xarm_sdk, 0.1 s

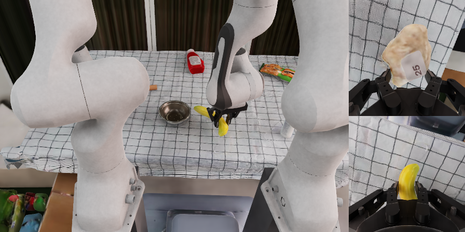R 378 -101 63, 2 1 -100, -25 97 0, 36. L 374 399 64, 0 0 -100, -98 -22 0, 73. Camera -447 65 903, 71 2 -70, 2 -100 0
right.set_servo_cartesian([378.1, -101.3, 63.3, -180.0, 1.4, -165.5])
right.set_gripper_position(359)
left.set_servo_cartesian([374.0, 399.4, 64.4, 179.9, 0.0, -77.4])
left.set_gripper_position(726)

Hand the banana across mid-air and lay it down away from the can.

right.set_servo_cartesian([384.5, -116.8, 102.6, -179.9, 0.2, -161.0])
right.set_gripper_position(3)
left.set_servo_cartesian([383.7, 358.0, 84.4, 179.9, 0.0, -79.8])
left.set_gripper_position(326)
